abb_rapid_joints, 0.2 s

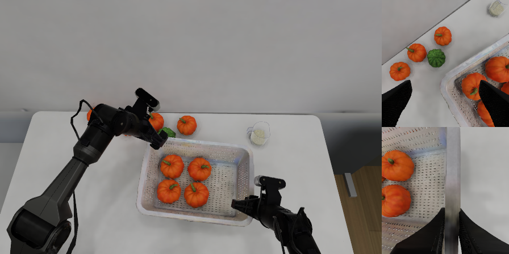R joints 10 66 -39 15 39 9, 263 -224 179, 49 23 -84, -6 -95 -29, 14. L joints -24 111 -111 -8 66 13, 442 73 259, 39 -30 -87, -60 -80 0, 99. Camera 29 -49 1002, 50 1 -87, 4 -100 2
T_ROB_R: MoveAbsJ [10.3,65.9,-38.7,14.7,39.1,9.3], vmax, fine, tool0;
T_ROB_R: g_MoveTo 14.2;
T_ROB_L: MoveAbsJ [-24.1,111.2,-111.1,-7.8,65.6,12.5], vmax, fine, tool0;
T_ROB_L: g_MoveTo 99.0;

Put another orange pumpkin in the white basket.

T_ROB_R: g_MoveTo 0.0;
T_ROB_L: MoveAbsJ [-19.6,113.3,-111.6,-10.5,65.2,17.6], vmax, fine, tool0;
T_ROB_L: g_MoveTo 99.5;
